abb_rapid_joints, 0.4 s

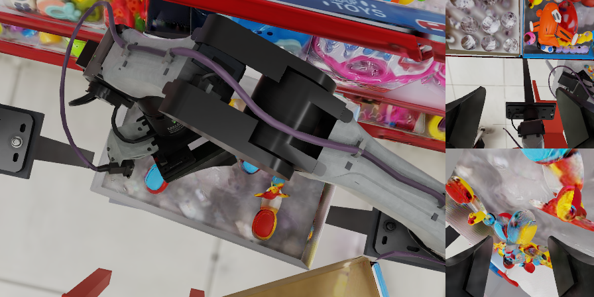R joints 75 161 104 -64 -15 -60, 64 -6 68, -38 -41 -83, 64 53 -56, 69. L joints 12 86 109 -87 5 9, 276 360 538, 45 1 -89, 3 -100 1, 87. Camera -5 5 948, 7 -2 -100, 22 -98 4
T_ROB_R: MoveAbsJ [75.1,160.8,103.6,-63.5,-15.3,-60.1], vmax, fine, tool0;
T_ROB_R: g_MoveTo 69.0;
T_ROB_L: MoveAbsJ [11.7,86.4,109.3,-86.9,4.8,9.2], vmax, fine, tool0;
T_ROB_L: g_MoveTo 87.0;

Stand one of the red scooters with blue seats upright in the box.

T_ROB_R: MoveAbsJ [75.1,163.5,103.2,-61.9,-15.5,-59.7], vmax, fine, tool0;
T_ROB_R: g_MoveTo 69.5;
